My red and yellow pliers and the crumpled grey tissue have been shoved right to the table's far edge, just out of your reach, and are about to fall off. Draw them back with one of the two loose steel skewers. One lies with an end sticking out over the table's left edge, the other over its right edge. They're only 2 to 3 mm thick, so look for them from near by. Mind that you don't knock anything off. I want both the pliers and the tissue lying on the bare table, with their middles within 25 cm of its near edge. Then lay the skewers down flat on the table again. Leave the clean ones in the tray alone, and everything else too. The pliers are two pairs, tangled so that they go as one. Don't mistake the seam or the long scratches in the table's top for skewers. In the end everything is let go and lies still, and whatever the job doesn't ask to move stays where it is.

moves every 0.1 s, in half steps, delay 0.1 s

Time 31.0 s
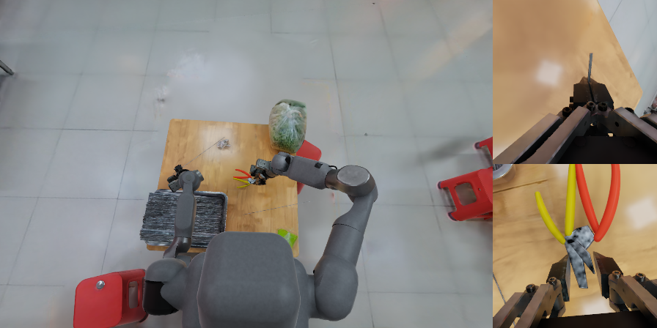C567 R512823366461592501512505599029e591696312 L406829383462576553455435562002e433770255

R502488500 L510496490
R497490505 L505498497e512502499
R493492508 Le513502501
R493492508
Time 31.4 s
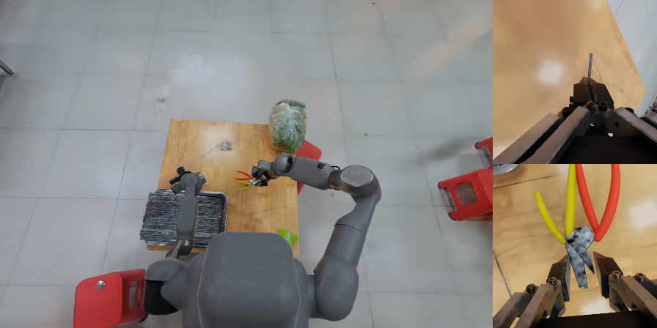C567 R513822364461592500510505599029e593694311 L409828381463576553455435562002e434771253

R495492505
R495494505
R497496505
R498498502
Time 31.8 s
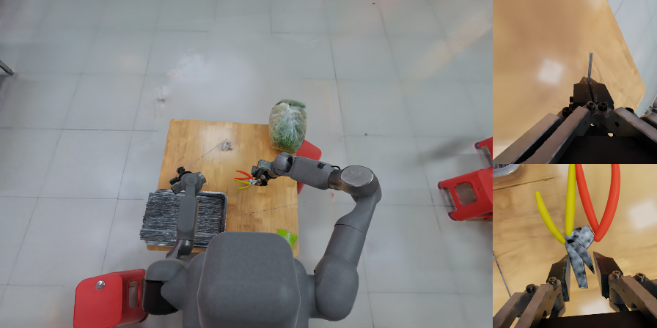C567 R513822364461592500510505599029e593694311 L409828381463576553455435562002e435771253

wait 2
R499498486500498500490 L500500500498502500498
R499500469500496500490 L502500498498504500498
R497502431500492500490 L502498500500510500498
R499504402500490498490 L508500498500516500498
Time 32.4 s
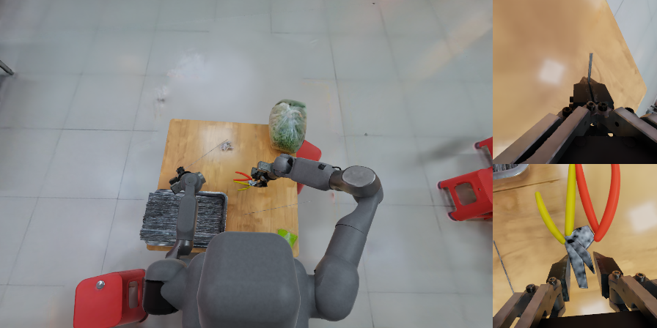C567 R512821359460592500508503600029e596693309 L409828381465577553457436564002e434771252

R497504374498488498490 L508502498500518500498
R495504364498486500490 L512502499500520500498
R496506360496486501490 L512500499498522500498
R496506362496486501490 L512500499498522500498
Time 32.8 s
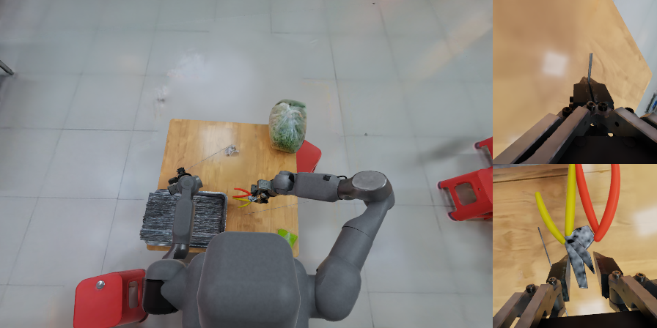C567 R511821338461592497500503600029e602692306 L411828381471577557465436568002e430771249

R497520376498488500490 L511500502500522500498
R497532384498492500490 L513502501500522500498e450490488
R501546412 L510502500498522500498e444486490
R500554434 L508500500498524502498
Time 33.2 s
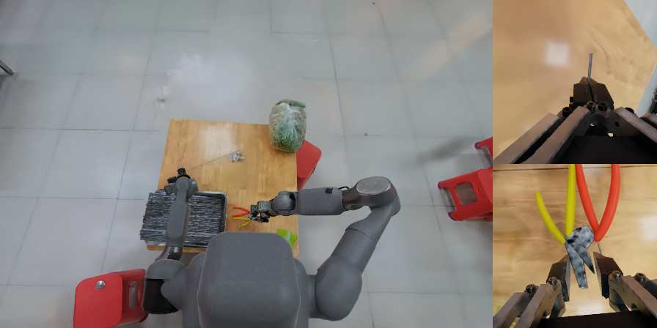C567 R510825317461592495493503600029e605695302 L413828381481577561476436573002e423769246

R501552465 L513500501500524502498
R502548479 L515502501500524500498
R502534491 L515502503498524500498
R503524493 L510502506498524502498
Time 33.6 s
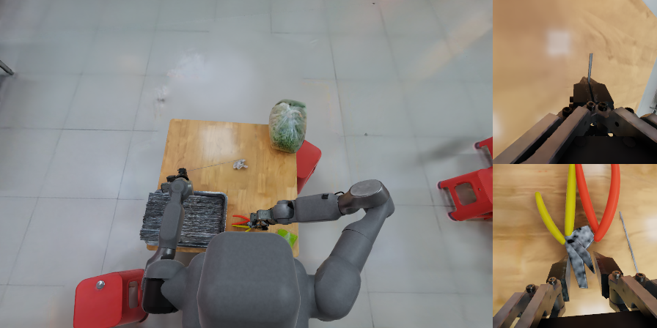C567 R510834311461592494493504600029e604701302 L416828382492577564489436576002e416767245

R501512496 L511502512500526500498
R502506498 L509502514500526500498
R502504498 L507500515498522502498
R501504496e490494510 L511502512498520500498
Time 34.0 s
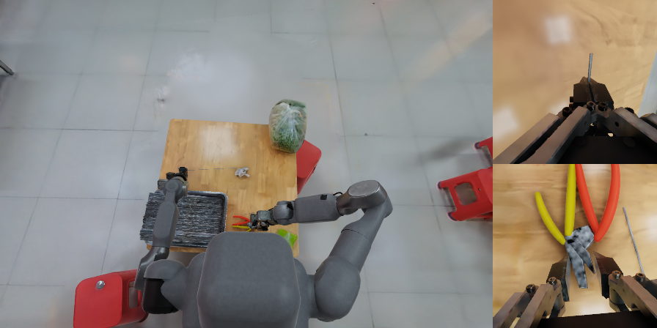C567 R510836311461592494493504600029e603703303 L418828384503577564503436577002e411765246

R501502496e490492510 L510500510500514500498
L503502505500510500498
L505502503498506500498
hold
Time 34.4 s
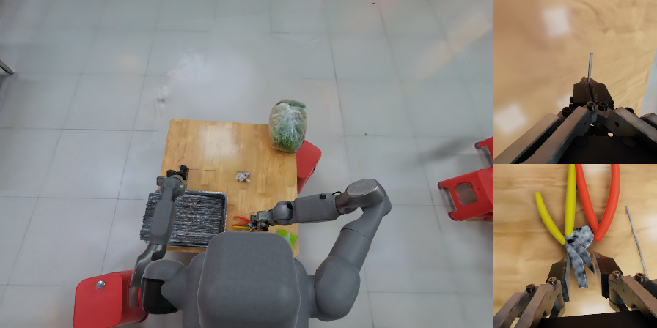C567 R510837310461592494493504600029e602702304 L420828386509577564510436576002e408764248

hold
hold
hold
hold
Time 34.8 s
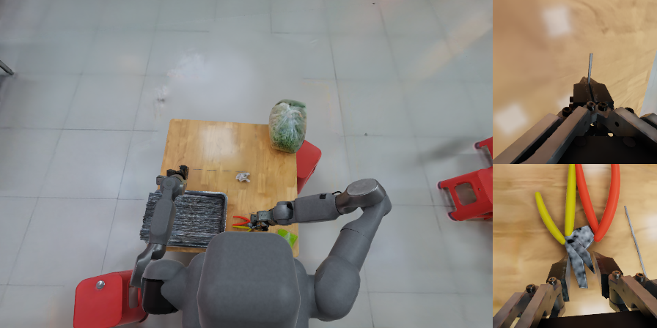C567 R510837310461592494493504600029e602702304 L420828386509577563510436576002e408764249

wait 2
R500500500500498500527 L497498505
R500500500500498500527 L494496511
R502502500500500498524 L482486520
R502502500500500498509 L473476524
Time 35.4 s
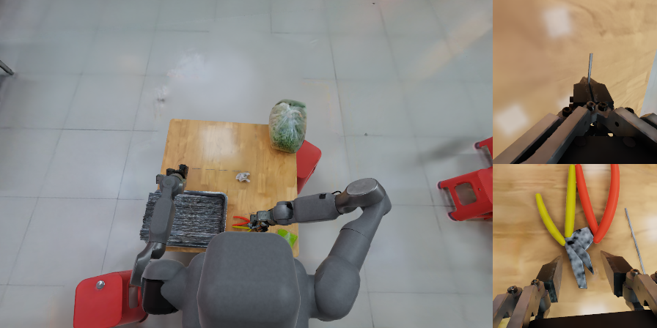C567 R510837310461592493492504600053e602701304 L419828388509577563511437577002e407763251

R500496500 L453462527
R500490500 L438452524
R501470504 L419460514495502497498
R502454508 L413472503491504496498
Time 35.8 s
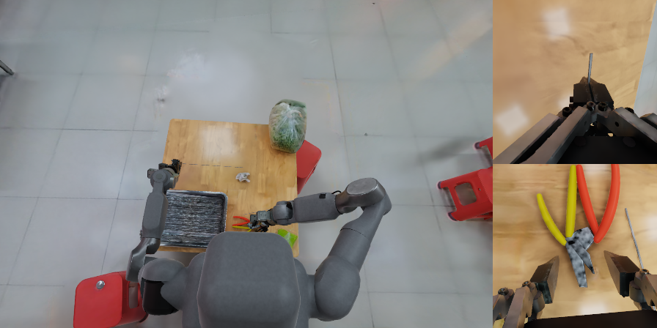C567 R510835310461592493492504600055e602700304 L410821392510578562512437577002e403760255

R501436531500500500509 L400496491487504495498
R499426549500500500509 L404516480484506491498e471474529
R492436584504500499515 L398532473479506490498e471470537
R487450601503498497511e471452527 L400536473479508488498
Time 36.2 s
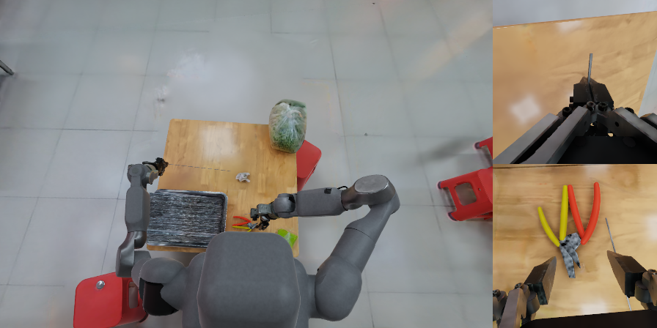C567 R510823316462592492492505600063e603692304 L392821389518583552514445583002e395754260

R479472619503498493511e445468541 L409532475482506492498
R471486629505498493507 L423532474482504492498
R465496630505498493508 L451526480486504493498
R465498629502496491506 L463516488491500496498e477468526
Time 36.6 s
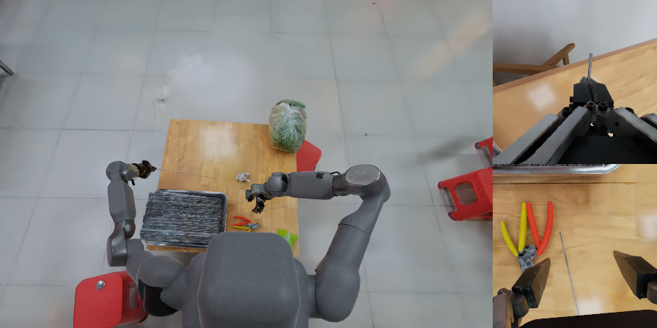C567 R504819340466594491489505599077e591687312 L374827384526588539516456588002e389747269

R463498631502496491508 L484510493e477476507
R463500631504498491506 L493506495
R468512617505500493507
R472524604503498495505e424552517
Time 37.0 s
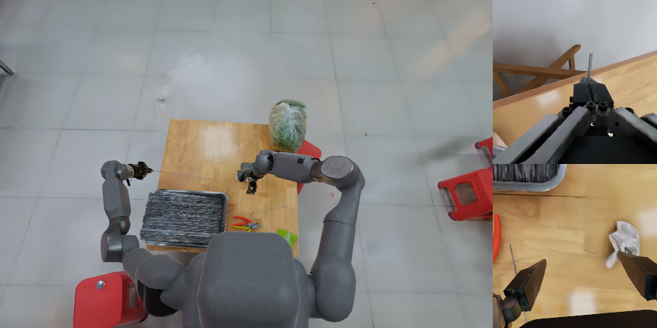C567 R498819361471595491487505599085e576689319 L372829383527589537515458589002e387743272

R481538580e438566507 Le485486497
R483546561 Le481484496
R489542535 L495502497
R497532523
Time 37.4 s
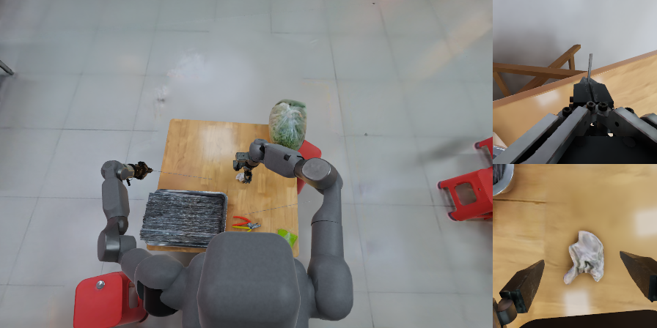C567 R493826376472596492486504599088e564699320 L372829383527589537515458589002e385741272

R500516510
R503506503e501516496
Re503510497
hold
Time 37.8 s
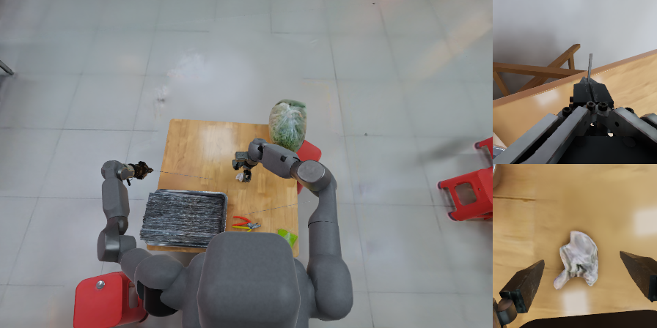C567 R493828378473596492485504599088e561703320 L372828383527589538515458589002e385741272

hold
hold
hold
hold
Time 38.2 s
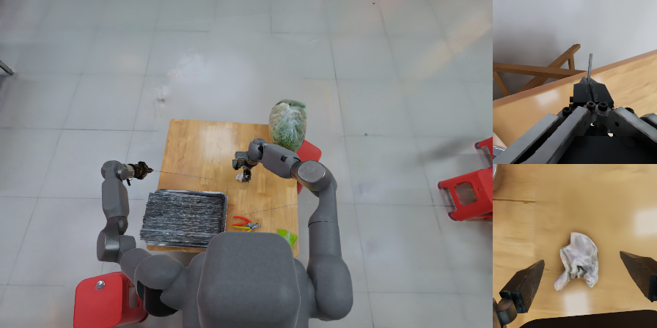C567 R493828378473596492486504599088e562703320 L372829383527589538515458589002e384741272

R502506500500502498500
R504512499500504498500
R502524498500506500500
R499532496500508500500
R499534494e502540489
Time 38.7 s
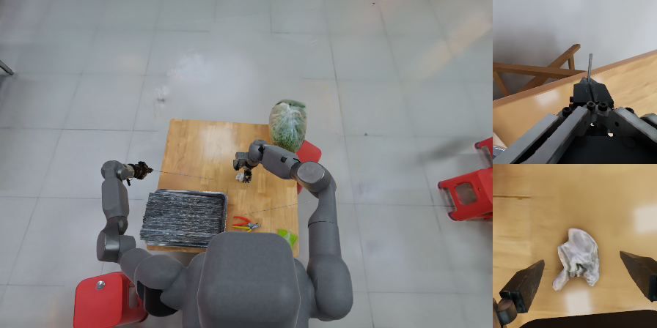C567 R495831378473596493490504599088e561705320 L372829383527589538515458589002e384741272

R497530497500504500500e501540487
R495522495
R498516500
R498506502500500502460
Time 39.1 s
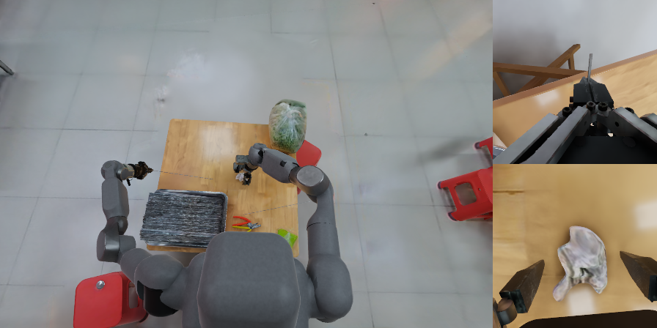C567 R495837377474596493492505600088e561711318 L372829383527589538515458589002e384741272

R496502501500498502460
R498500500500500500460
R498500500500500500460
R498500498500500500460
